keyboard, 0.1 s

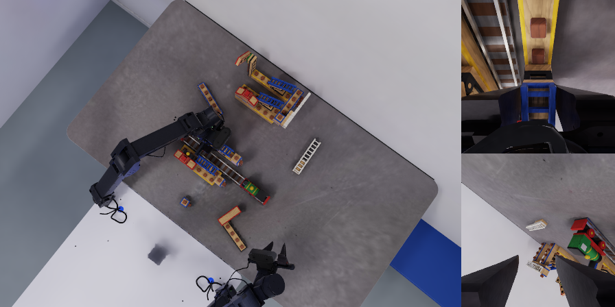R 156 1343 -150, 40 57 72, -86 51 7, 44. L -59 1466 225, 42 86 -29, 61 -4 79, 31. Camera 1526, -1 99 13, 100 1 0

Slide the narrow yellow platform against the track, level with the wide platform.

L> d3 r2 w2 i1 l1 x31
